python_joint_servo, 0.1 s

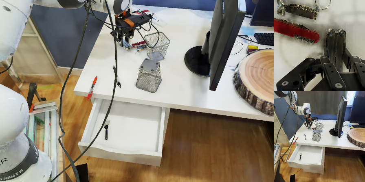R joints 58 60 -4 -75 4 135 -58, 414 603 21, -1 1 -100, -93 -38 0, 31. Camera 251 -308 745, 16 62 -77, 97 -25 0
arm.servo_j([1.017, 1.056, -0.069, -1.304, 0.078, 2.361, -1.015])
arm.gripper.move(0.031)

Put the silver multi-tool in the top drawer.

arm.servo_j([1.021, 0.807, -0.095, -1.661, 0.096, 2.461, -0.971])
arm.gripper.move(0.000)
